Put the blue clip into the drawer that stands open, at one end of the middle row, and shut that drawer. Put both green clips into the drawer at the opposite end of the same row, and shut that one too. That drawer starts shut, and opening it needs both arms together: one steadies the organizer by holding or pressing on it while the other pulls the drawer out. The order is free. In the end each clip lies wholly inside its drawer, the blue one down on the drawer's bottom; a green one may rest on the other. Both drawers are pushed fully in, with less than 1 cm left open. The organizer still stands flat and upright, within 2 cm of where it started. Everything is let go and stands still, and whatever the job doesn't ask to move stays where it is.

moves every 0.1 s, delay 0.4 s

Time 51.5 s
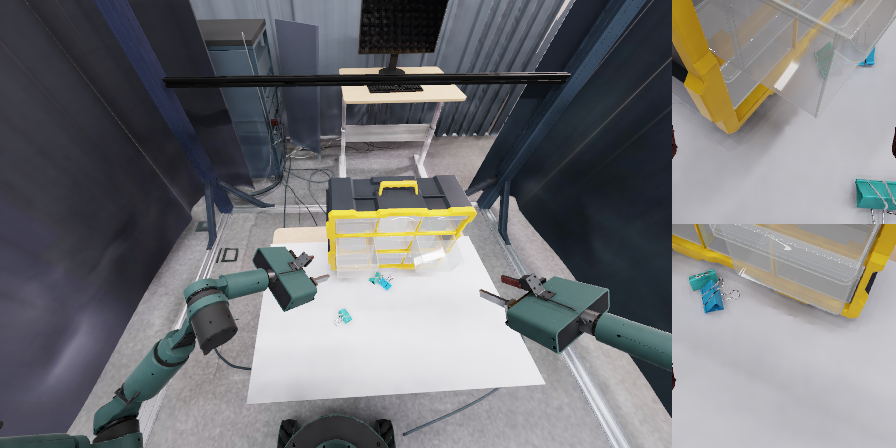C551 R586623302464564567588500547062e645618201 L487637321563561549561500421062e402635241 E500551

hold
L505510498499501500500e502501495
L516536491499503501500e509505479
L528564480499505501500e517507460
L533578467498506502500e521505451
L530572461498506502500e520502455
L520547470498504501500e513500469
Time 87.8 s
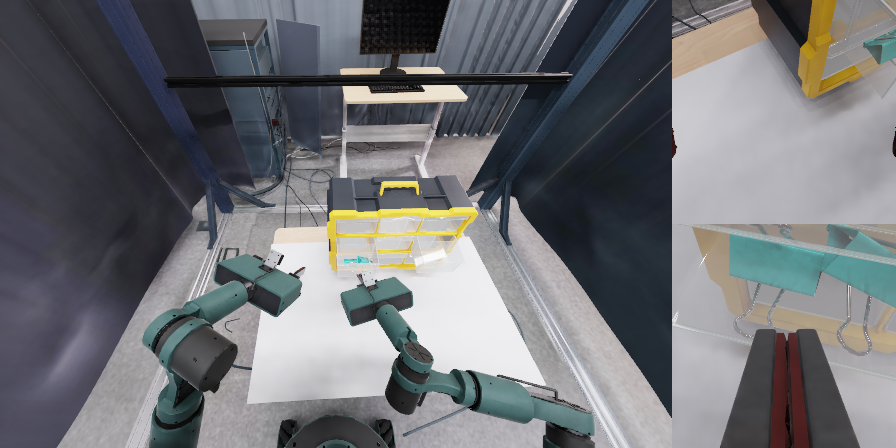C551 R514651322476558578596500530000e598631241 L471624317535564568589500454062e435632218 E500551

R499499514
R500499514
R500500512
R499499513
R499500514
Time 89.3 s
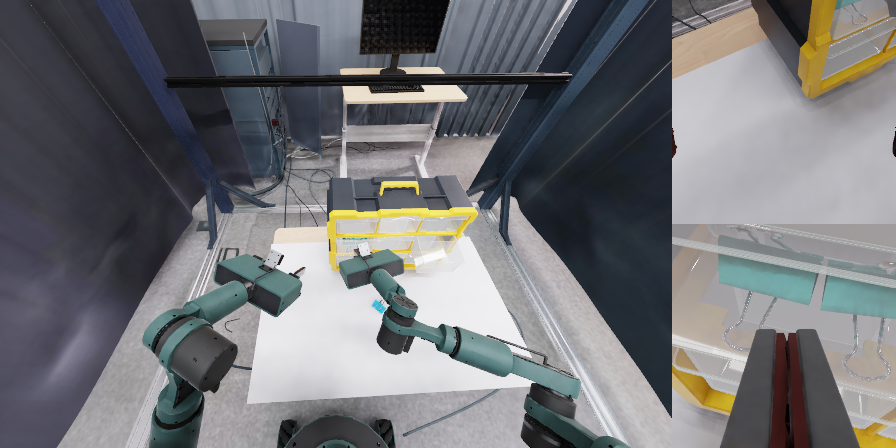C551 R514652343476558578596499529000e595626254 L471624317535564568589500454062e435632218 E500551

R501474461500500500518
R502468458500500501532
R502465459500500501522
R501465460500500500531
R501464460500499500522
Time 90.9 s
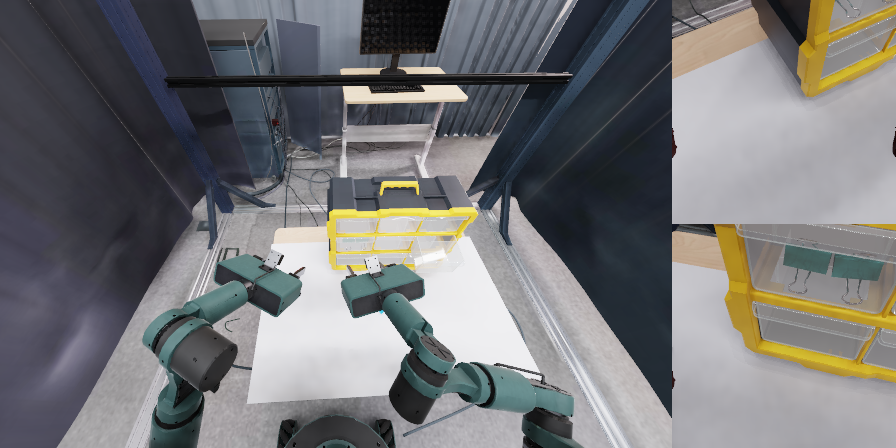C551 R515632320478559577596502526063e590629248 L471624317535564568589500454062e435632218 E500551

R523556488477534502500e479493507
R519546482480531500500e480493507
R514533482484524500500e485494505
R508519487491514500500e492497503
R502507495497505500500e497499501
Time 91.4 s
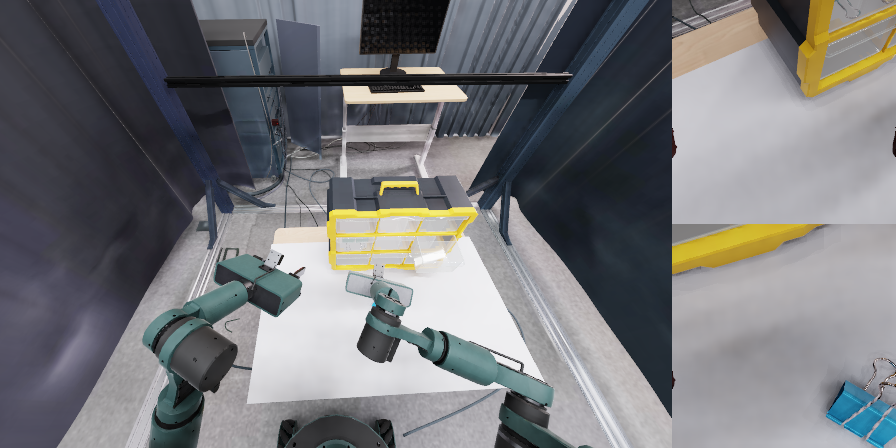C551 R526663322507586550595509471063e582626251 L471624317535564568589500454062e435632218 E500551

hold
hold
hold
hold
R502506499500503500500
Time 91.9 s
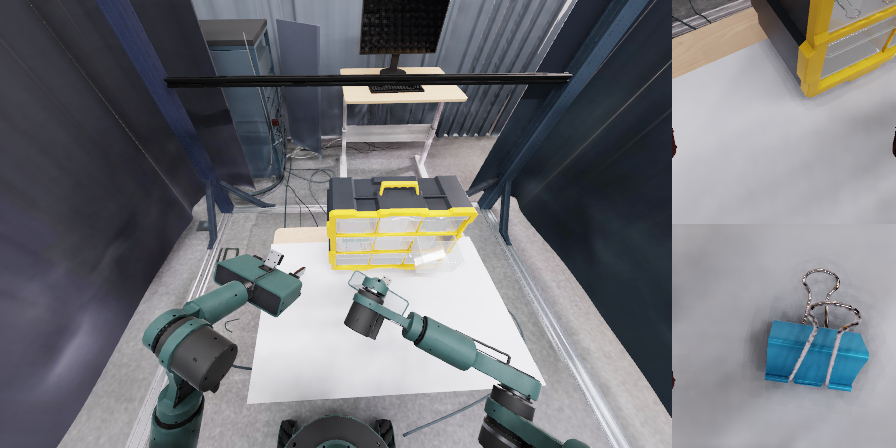C551 R531675316519594529582501443063e576624253 L471624317535564568589500454062e435632218 E500551

R503511498500506500500
R503512497499506499500
R503513497499506499500
R503513497500507500500
R503513498500506500500
R503513498500503500500
R503513498
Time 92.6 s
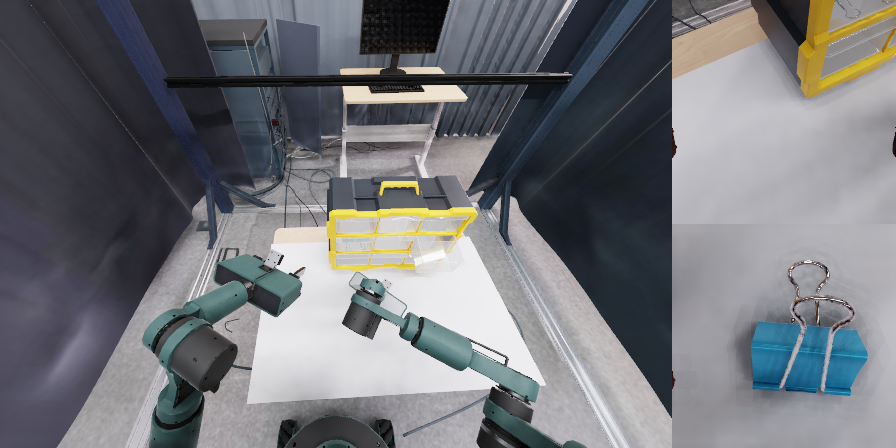C551 R533679315522594526577500437063e575624252 L471624317535564568589500454062e435632218 E500551

R502508498500500500470
R500502499500500500470
R500500500500500500484
R500500500500500500493
R500500500500500500493
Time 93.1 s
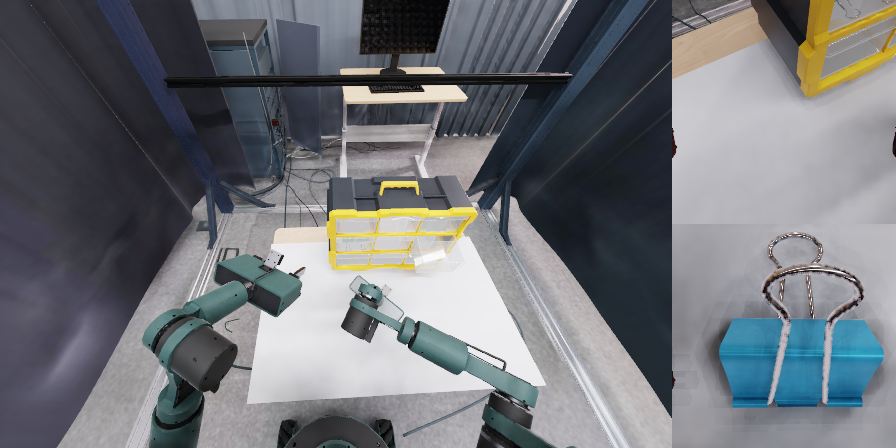C551 R533685314523594525573500432056e574625250 L471624317535564568589500454062e435632218 E500551

R500500500500500500493
R500484500
R500468501500499500490
R503466502500494500490
R504468503500491500490
R506470503500487500490
R508473504499483500490
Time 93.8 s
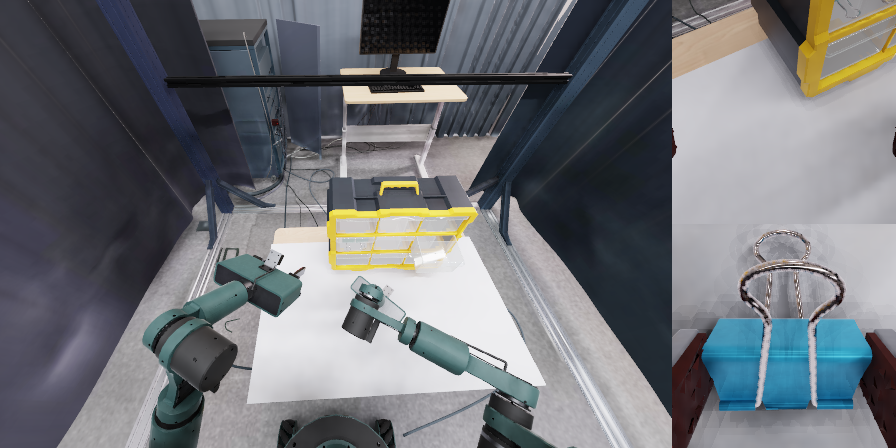C551 R534682313524594524573499431040e575625251 L471624317535564568589500454062e435632218 E500551

R509475505499483500490
R509473506500483501490
R510473505500483501490
R510474505499482500490
R509474505499482500490
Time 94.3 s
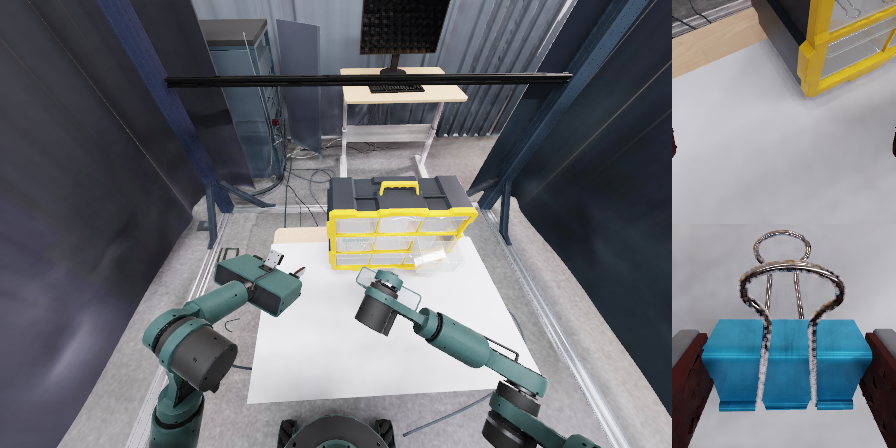C551 R536665315517594529587499451040e580624255 L471624317535564568589500454062e435632218 E500551

R509473505500483500490
R509473505500483500490
R509473505499482500490
R509473505499482500490
R509473505500483501490e505494509
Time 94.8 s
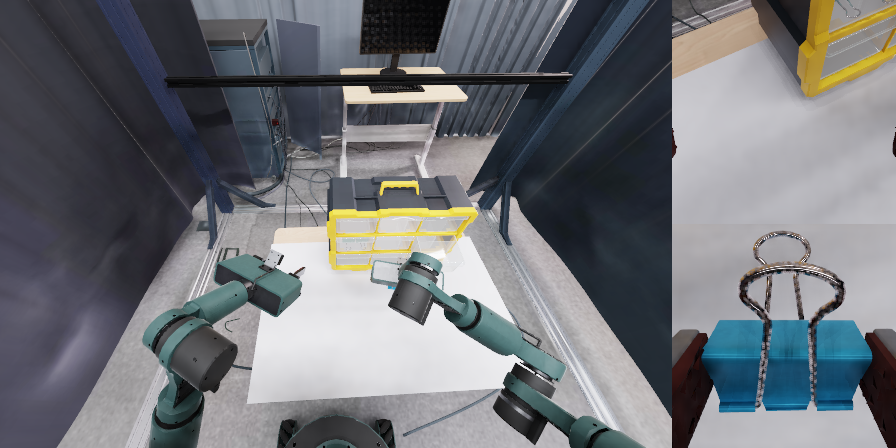C551 R541651318506595532599499483040e589622261 L471624317535564568589500454062e435632218 E500551

R509473505500482501490e503494508
R509474504499483500490
R505485503500491500490
R502496501
hold
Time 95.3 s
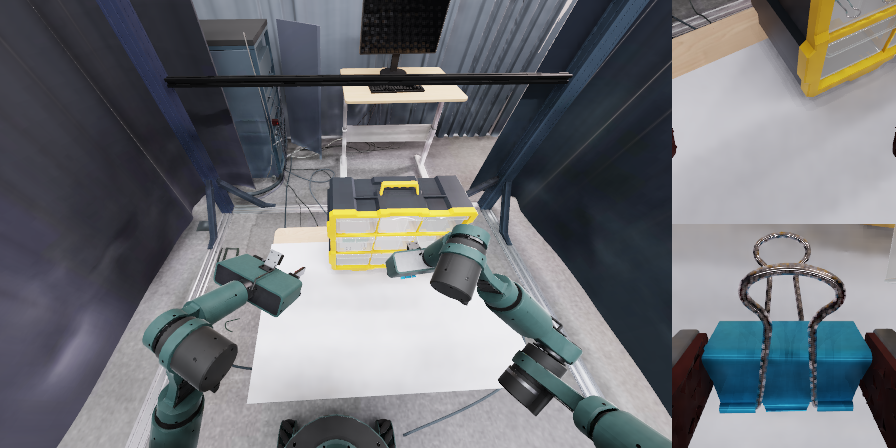C551 R546637320496595531599499517040e595618267 L471624317535564568589500454062e435632218 E500551

hold
hold
R515503509499503500490e514496504
R549507528498512499490e545486510
R577507539497520499490e566476511
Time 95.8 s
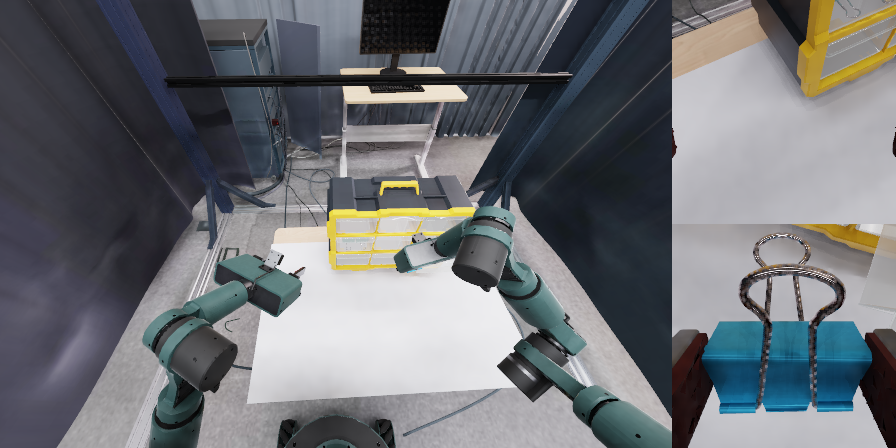C551 R547631321492595530596499528040e598615271 L471624317535564568589500454062e435632218 E500551

R568502531498517500490e554478506
R532499514499508500490e524490502
R507500503
hold
hold
hold
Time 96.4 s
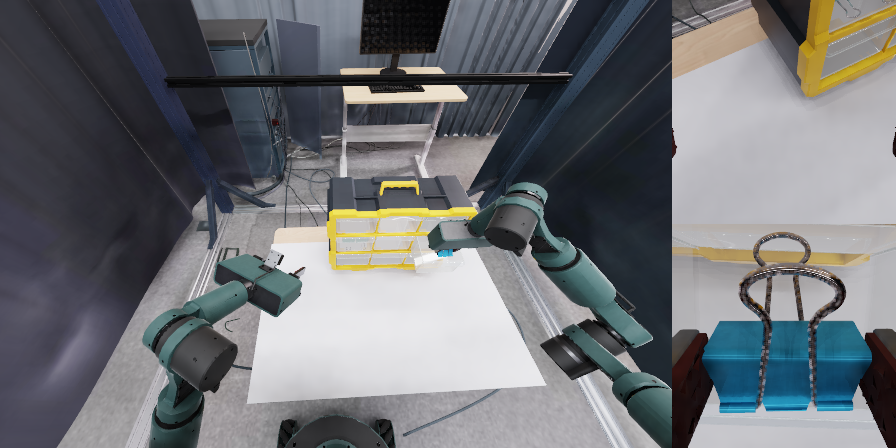C551 R573634333499596528600499506040e617608274 L471624317535564568589500454062e435632218 E500551

R498504501
R496508501501499501490
R497512501
R499514501e490514491
R500514501e487515490
R499515500
